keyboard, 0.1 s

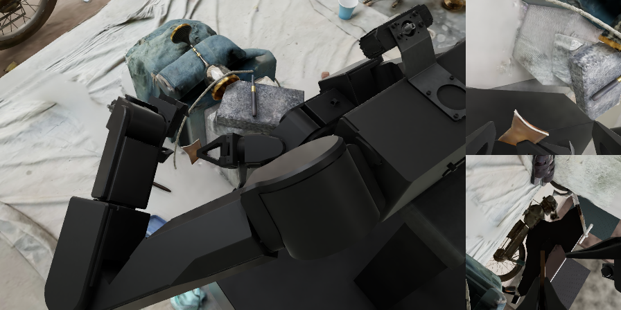R -64 792 482, -93 34 16, -37 -84 -40, 3. L -117 756 512, 37 84 40, 41 -53 74, 77. Camera 1155, 0 86 52, 100 0 0

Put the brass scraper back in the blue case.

R> a8 f1 w3 x3 L> f3 s4 q1 l1
